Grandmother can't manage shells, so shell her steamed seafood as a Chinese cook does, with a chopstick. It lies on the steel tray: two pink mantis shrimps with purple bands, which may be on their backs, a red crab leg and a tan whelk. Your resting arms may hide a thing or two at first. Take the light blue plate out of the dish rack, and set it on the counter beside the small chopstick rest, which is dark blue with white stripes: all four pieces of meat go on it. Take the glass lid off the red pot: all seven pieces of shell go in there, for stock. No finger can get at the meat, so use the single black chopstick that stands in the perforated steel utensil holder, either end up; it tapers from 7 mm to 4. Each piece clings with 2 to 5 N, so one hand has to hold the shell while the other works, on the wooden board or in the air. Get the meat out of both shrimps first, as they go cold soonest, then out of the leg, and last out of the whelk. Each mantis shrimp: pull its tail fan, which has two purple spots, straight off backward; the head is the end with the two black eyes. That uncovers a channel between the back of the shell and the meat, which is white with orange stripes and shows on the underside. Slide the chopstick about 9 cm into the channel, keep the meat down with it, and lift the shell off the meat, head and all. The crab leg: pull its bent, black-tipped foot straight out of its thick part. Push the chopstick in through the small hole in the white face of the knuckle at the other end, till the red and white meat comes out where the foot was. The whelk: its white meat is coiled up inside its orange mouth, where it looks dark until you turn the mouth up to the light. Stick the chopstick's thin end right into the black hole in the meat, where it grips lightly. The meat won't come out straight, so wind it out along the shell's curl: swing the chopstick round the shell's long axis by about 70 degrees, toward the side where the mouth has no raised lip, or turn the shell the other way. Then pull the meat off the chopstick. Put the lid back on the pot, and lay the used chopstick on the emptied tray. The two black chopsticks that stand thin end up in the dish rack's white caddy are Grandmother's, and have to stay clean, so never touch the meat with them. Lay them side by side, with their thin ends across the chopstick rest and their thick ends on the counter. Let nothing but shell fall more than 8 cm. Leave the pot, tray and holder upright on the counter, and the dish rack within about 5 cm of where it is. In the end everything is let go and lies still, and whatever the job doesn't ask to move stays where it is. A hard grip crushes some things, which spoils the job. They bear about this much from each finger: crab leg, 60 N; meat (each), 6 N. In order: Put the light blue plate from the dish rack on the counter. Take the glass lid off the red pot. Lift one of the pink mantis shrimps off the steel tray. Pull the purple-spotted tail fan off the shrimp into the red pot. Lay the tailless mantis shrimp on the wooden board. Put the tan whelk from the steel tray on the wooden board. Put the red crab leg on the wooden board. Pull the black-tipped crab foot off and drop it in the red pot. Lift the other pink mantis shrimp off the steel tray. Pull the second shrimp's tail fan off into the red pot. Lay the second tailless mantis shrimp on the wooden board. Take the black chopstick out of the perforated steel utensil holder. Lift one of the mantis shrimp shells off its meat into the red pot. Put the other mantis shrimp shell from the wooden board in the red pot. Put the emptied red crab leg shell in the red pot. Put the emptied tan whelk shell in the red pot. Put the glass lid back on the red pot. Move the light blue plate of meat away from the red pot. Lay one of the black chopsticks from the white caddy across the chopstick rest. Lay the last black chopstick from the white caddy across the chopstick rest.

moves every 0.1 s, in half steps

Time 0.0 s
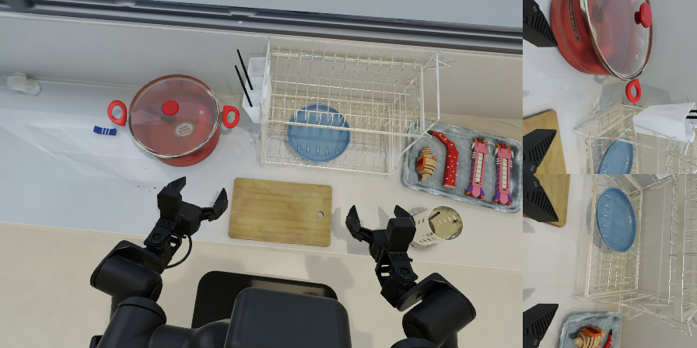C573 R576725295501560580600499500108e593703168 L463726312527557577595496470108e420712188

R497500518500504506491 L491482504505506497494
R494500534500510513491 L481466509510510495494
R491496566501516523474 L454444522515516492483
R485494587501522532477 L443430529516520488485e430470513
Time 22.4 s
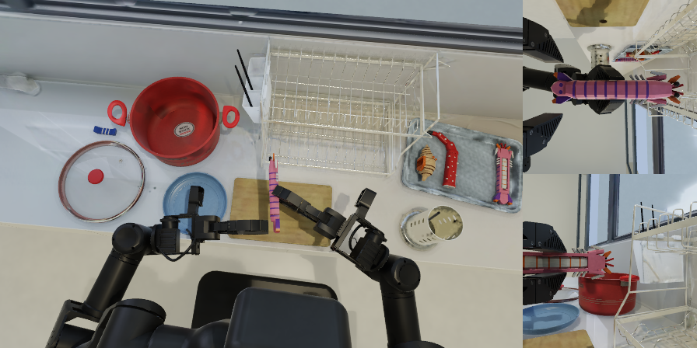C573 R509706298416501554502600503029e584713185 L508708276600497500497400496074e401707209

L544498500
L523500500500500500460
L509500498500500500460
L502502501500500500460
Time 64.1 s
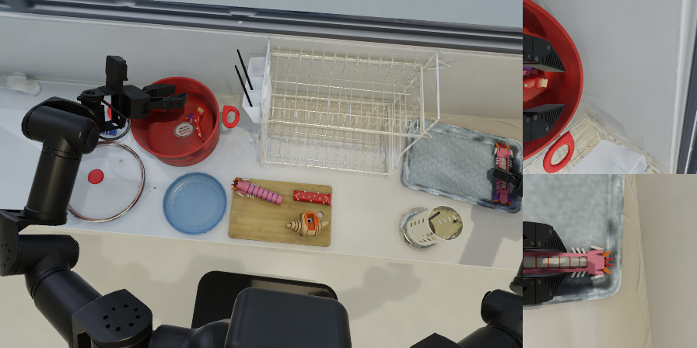C573 R689750324512583555597500478029e625675228 L444711372560561551576476440048e390676258

R502500499500500500473
R502502499500500500473
R501488498
R500474500
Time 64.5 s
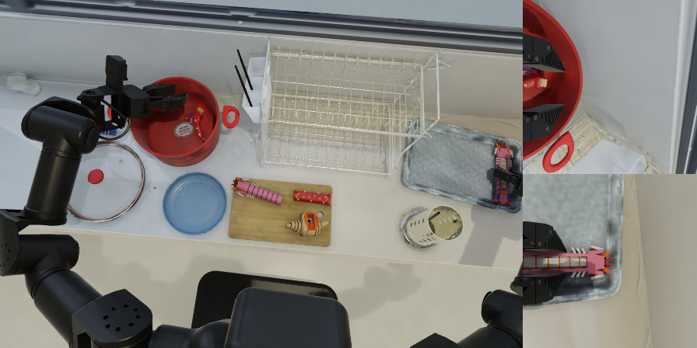C573 R688749324512583555597501478029e625674227 L444711372560561552576477440048e390676258

R502454501
R504444499
R506448500
R504458501
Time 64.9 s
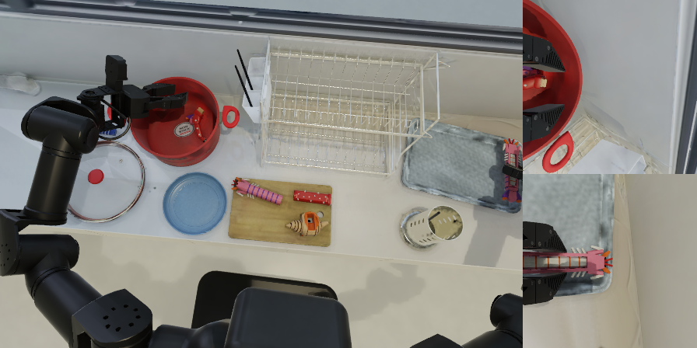C573 R689740323512583555597500478029e627672225 L444711372560561552576477440048e390675258

R500476500
R501490502
hold
hold
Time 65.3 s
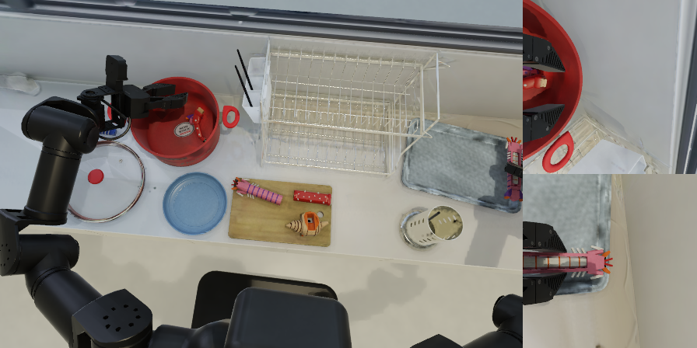C573 R689738324512583555597500478029e628671225 L444711372560561552576476440048e390676258

hold
hold
R488488492503496503490 L508496481496504493500
R473478486505492506490 L517494463493506488500
R453464469510486509490 L523490436487508480507
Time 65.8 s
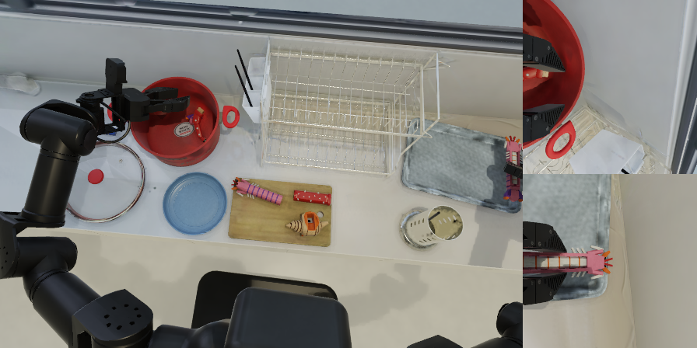C573 R684734323507581559598505482029e629671219 L447710366566558547572469438049e388676256

R434454462513482512490 L534488414483510472507
R424442446516478515490 L541488395479512467511
R413436441518474518490 L547488382478514462508
R409434440518474518490 L551490377475512464510
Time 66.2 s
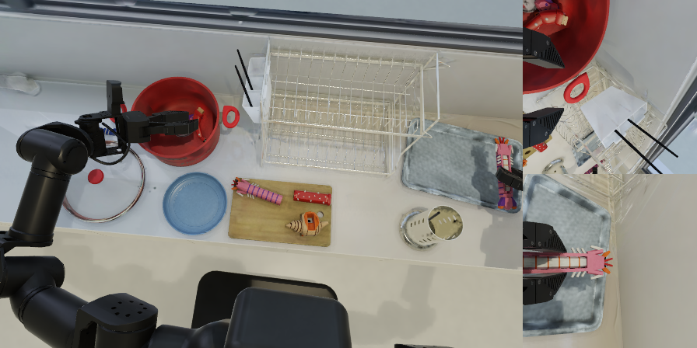C573 R667721314487572568598518500029e632671200 L457706345583544533554442439060e383677246

R407434441520474518490 L552496378473510465507e486526435
R404432443521474521490 L558498380472510467509e496536436
R409432442519474520490 L561498378470508466507
R408430444519474520490 L562502381469506470505
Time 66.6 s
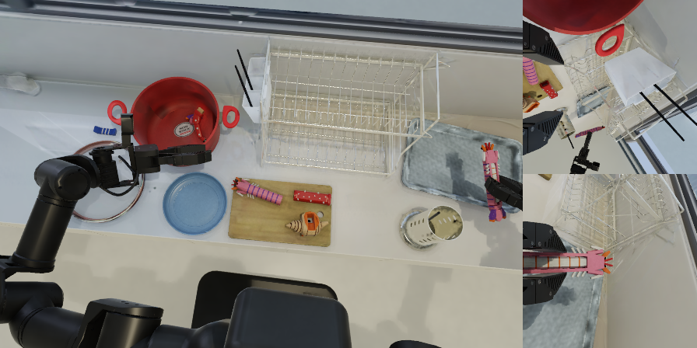C573 R647706304463557573592531523029e628676186 L470704321594527520533420450069e382683233

R408428446522476519490 L566506380469506472500
R405428447521476521490 L570508381468504474500
R403428447521474521490e476516455 L570508381466504475500
R404426449522474519490e476512460 L572510383465504477500
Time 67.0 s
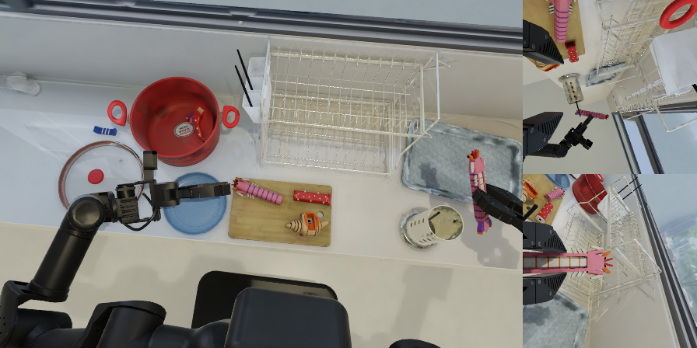C573 R626691294442539572581538545029e623681178 L484705298598512513516406471070e385691218

R405428447522474519490 L573510386465502477500e530538419
R400432450519474522490 L568510395466502480500e533532422
R397436453516476523490 L562508403470502481500
R387450461510478524490 L546506430479502486500
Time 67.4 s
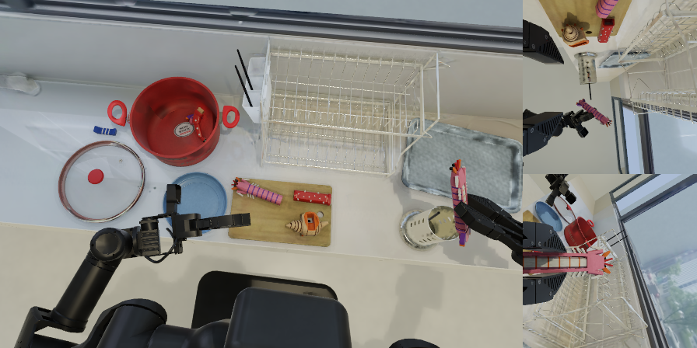C573 R606677284425520563565544563029e618686173 L497707279599501510502400491070e391697205

R380458469507480525490 L535506446482502489500
R374478482498482527490 L518502474491500495500
R370494489490484528490 L508500488
R368512501481488528490
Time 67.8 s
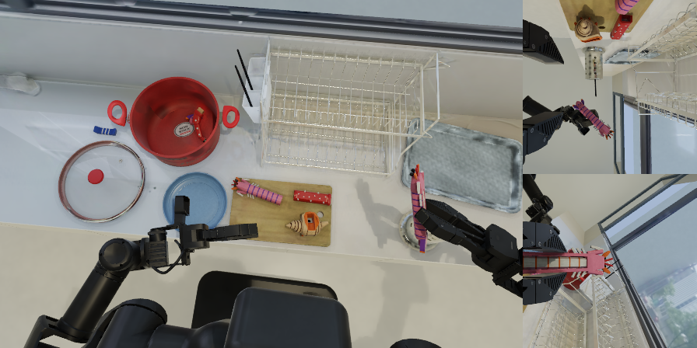C573 R580674281417506555548557567029e612693174 L500707274599498510498400497070e393697200

R372526510475492528490
R374540517469492526490e486514504
R379548523465494525490e498502499
R381560523462494524490
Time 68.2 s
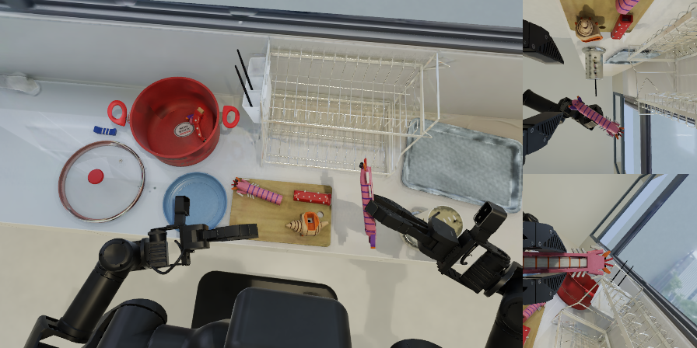C573 R556682286414503552534578553029e608698177 L500707274599498510498400497070e393697200

R379560523462494524490
R380558525464496525490
R381556523464496525490
R380556525463496527490
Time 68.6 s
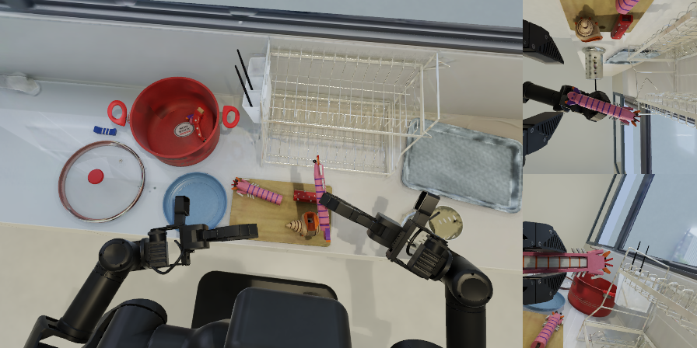C573 R533695292414503550520593530029e604703182 L500707274599498510498400497070e393697200

R380554525463496527490
R389548522466496523490
R401538519471496521490
R428526517478498517490
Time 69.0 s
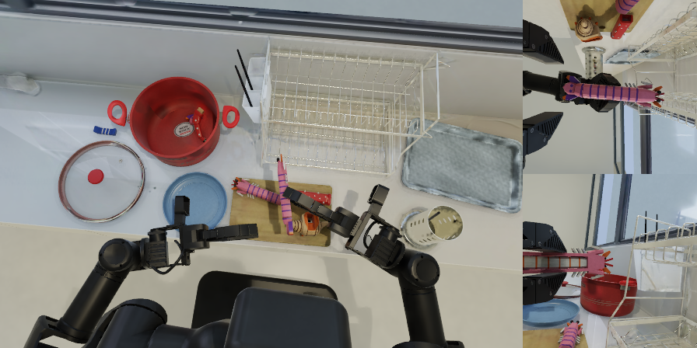C573 R513705297413501549506600508029e595710188 L500707274599498510498400497070e393697200

R447518511484498512490
R475508507492498506490
R489500501
hold
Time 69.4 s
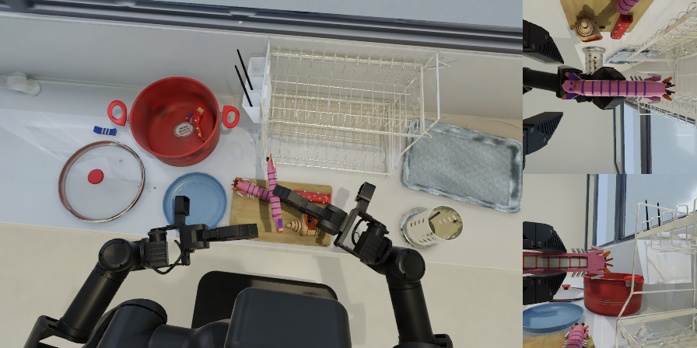C573 R509707298412501548502600503029e592712190 L500707274599498510498400497070e393698200

hold
hold
L513502504502502501500
L529502508
L549504510502504499500
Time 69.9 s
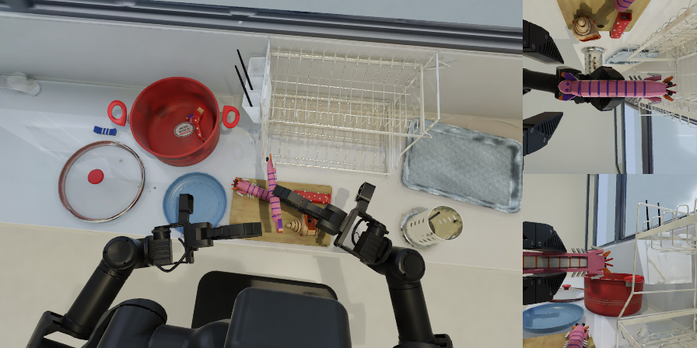C573 R508706298412500548502600503029e592712190 L504708275600498509499400496070e394700202

L562504508
L555500506
L543498502
L525498501500502500460
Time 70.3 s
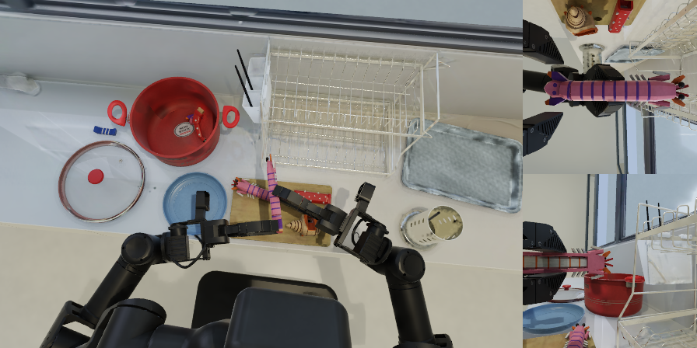C573 R508706298412500548502600503029e592712190 L513708276600498508498400496067e399705206

L511498499500502500460
L502500501500502500460
L500502500500502500460
L500502500500500500460
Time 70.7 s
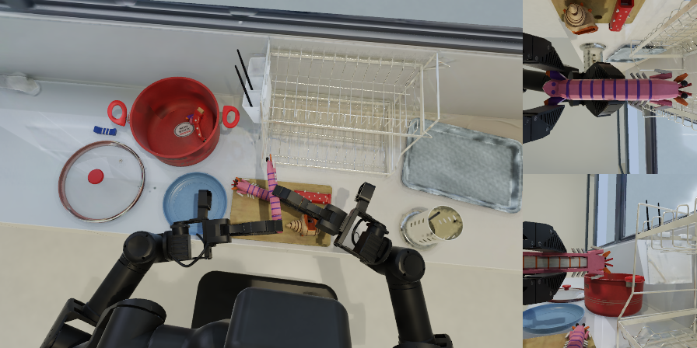C573 R508706298412500548502600503029e592712190 L514708276600498507498400496050e399705207

L500502500500500500460
L501502490
L502502480
L503502470
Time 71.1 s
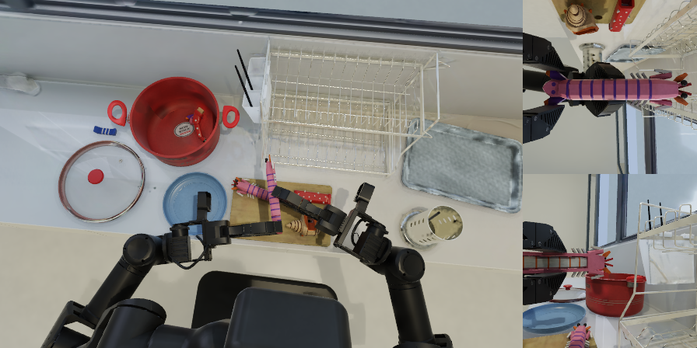C573 R508707297412500547502600503029e592712190 L514708275600498509498400495050e399705205

R503500503 L505502462
R507498506 L507502456
R507498510 L508502452
L501500482
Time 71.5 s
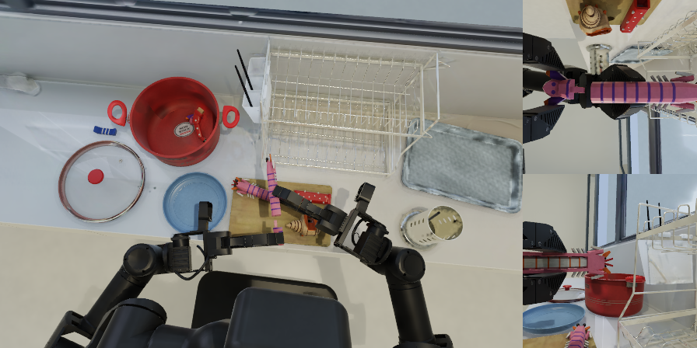C573 R508706298412500547502600503029e592712190 L515709268600498507499400496050e399703200

L500496494
L500496500
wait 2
L483498493
L466498488
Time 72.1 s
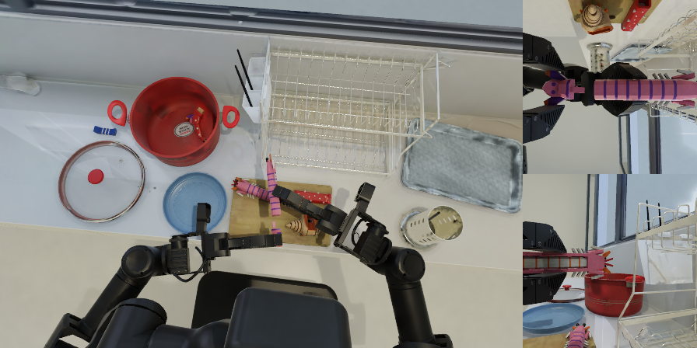C573 R508706298412500548502600503029e592712190 L513708267600497507498400496050e397702200

L440504499510504507490
L420506516519508514490
L416504561531512524490
L421504593537516530490
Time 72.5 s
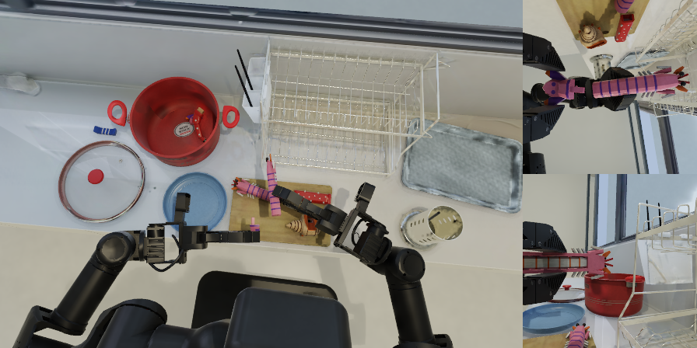C573 R508706298412500548502600503029e592712190 L498709273600508500508402480050e389695208

L423496613543516529490
L425496614543516529490
L427494614543516531490
L428494612543518531490
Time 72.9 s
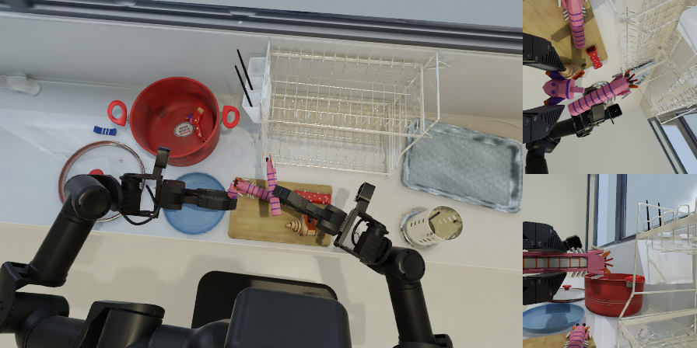C573 R508706298412500548502600503029e592712190 L483709295595531493524417450050e383686231

L428494610541518531490
L428496610540516533490
L429498608540514535490
L429498606538512534490
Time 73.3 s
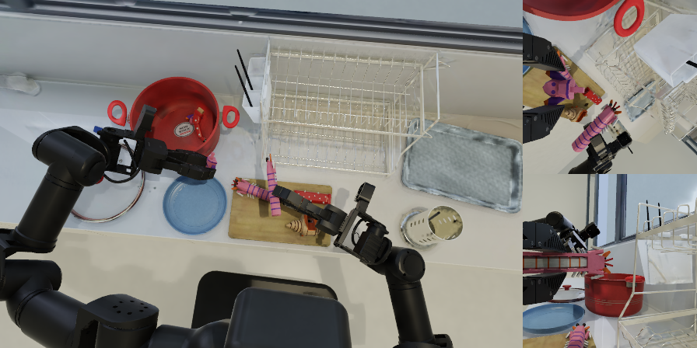C573 R508706298412500548502600503029e592712190 L467710317584555496534442426050e383675247

L430500604537512536490
L427502606537510538490
L428504604536510540490
L428506604536508540490
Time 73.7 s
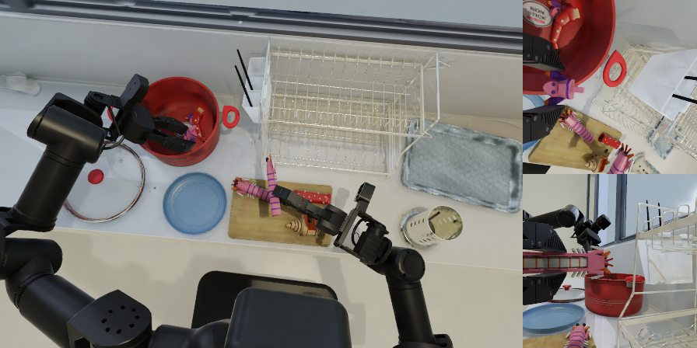C573 R508706298412500548502600503029e592712190 L451712339564576508540476412050e386669256

L428510602534508539490
L427510601534506539490
L432526597532506539490
L434542591531506536490
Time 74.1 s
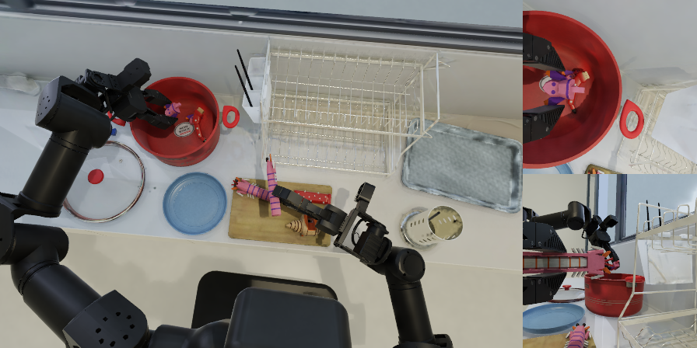C573 R508706298412500548502600503029e592712190 L436716360541587527537511408050e389667262

L458570559518504524490
L477586529509502511490
L491578508
L492562498
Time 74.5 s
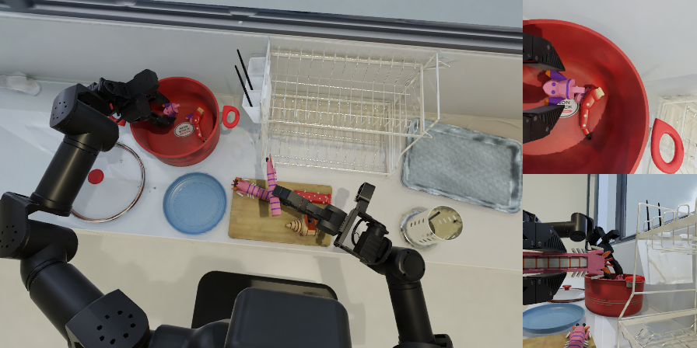C573 R508706298412500548502600503029e592712190 L432729366535588533534520408050e392671263

L499530498498498501522
L499512498498498501522
L500500500500500500519
L500500500500500500509
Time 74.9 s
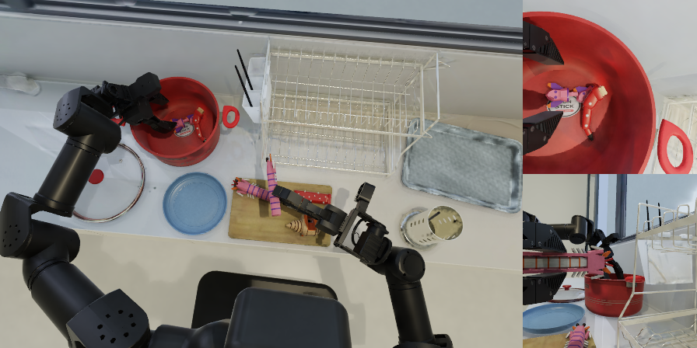C573 R508706298412500548502600503029e592712190 L432732366534588532535520408069e392672263

L499482498
L497464497
L497432497504502501500
L497410497506504500500
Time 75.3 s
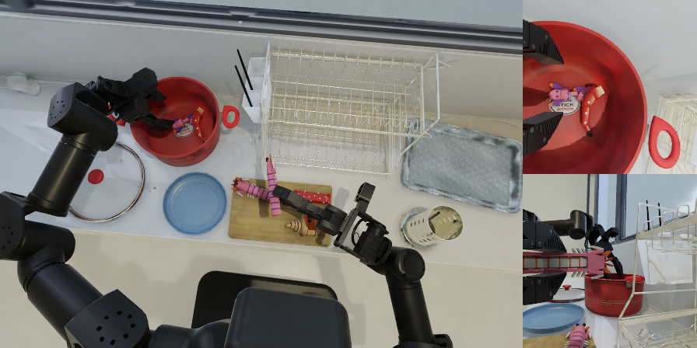C573 R508706298412500548502600503029e592712190 L432724364534588532534520408070e390669262

L520400497520516502500
L544406498532528505500
L563432498537538509492e485500479
L567456499539540509492e489508482
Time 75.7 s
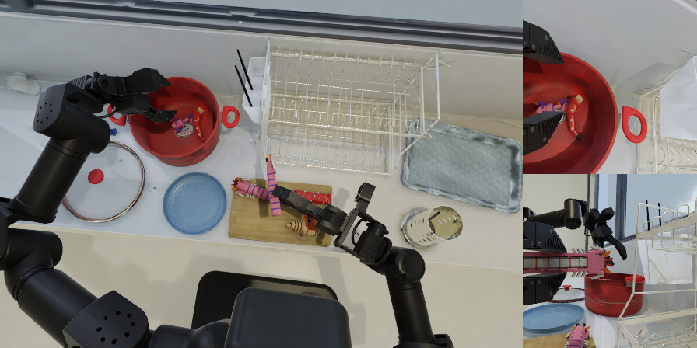C573 R508706298412500548502600503029e592712190 L441707365539581544514542410067e386666259

L569472491538538505489
L569474485538538505493
L569484472539540501492
L570490460538542499494
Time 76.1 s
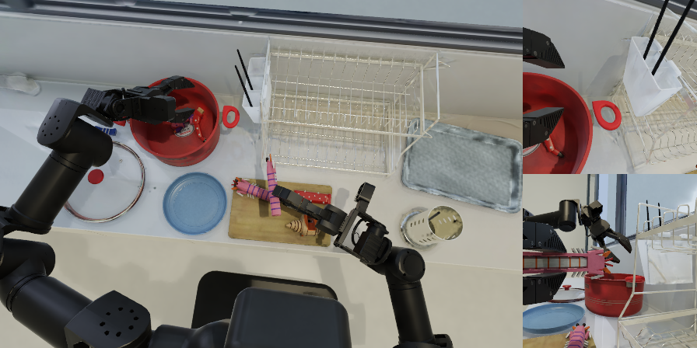C573 R508706298412500548502600503029e592712190 L456701361551567553489567426057e383666254

L566506444535540496495
L570510433534540491500
L567526415531542486500
L565534406530542484500
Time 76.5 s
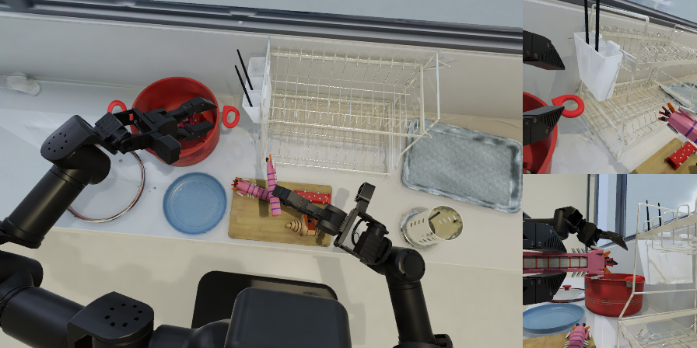C573 R508706298412500548502600503029e592712190 L471702347572548550477585452054e380666248

L563546398528542483500
L563546393528542481500
L563546393527540481500
L564544394527542481500
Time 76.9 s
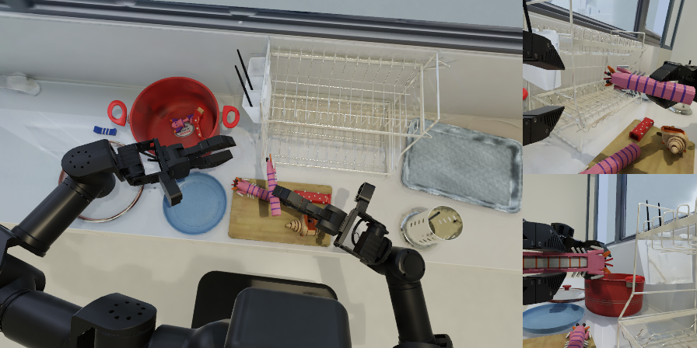C573 R508706298412500548502600503029e592712190 L484710326590527534479596481054e381671246

L561534393525544480500e528562504
L553524397521544479500e533564508
L536502404515544477500
L525486407513546479500
